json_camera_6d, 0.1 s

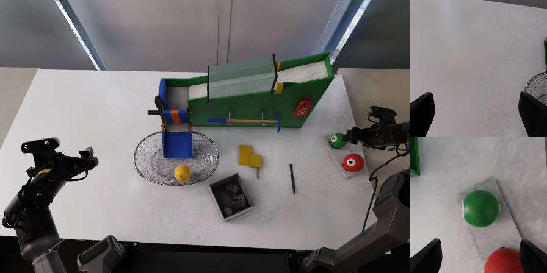R 518 13 835, -15 13 98, 97 19 12, 72. L -360 48 670, -11 -38 92, 99 -15 5, 81. Camera 875, -2 -46 -89
{"right": {"position": [0.518, 0.013, 0.835], "rotation": [0.176, -0.973, 0.151, 0.973, 0.195, 0.121], "gripper": 0.072}, "left": {"position": [-0.360, 0.048, 0.670], "rotation": [-0.121, -0.913, -0.388, 0.986, -0.155, 0.055], "gripper": 0.081}}

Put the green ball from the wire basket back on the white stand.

{"done": true}
